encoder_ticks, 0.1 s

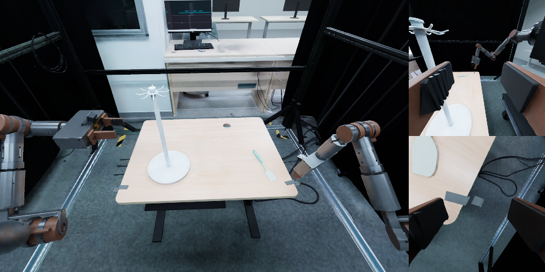R joints -70 59 100 -105 33 113 -17, 636 -431 71, 25 3 -97, 49 -87 9, 72. L joints -116 -75 71 -104 -102 94 47, 593 278 352, 0 -100 0, -100 0 0, 56. Torso joints 348. Base. Camera 150 -3 696, 76 0 -65, 0 -100 -1
1250,2720,3180,855,2419,3331,1849,72,731,1194,2857,870,883,3117,2584,56,348,0,0,2048

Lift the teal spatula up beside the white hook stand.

1325,2765,3155,967,2367,3322,1872,72,731,1194,2857,870,883,3117,2584,56,348,0,0,2048
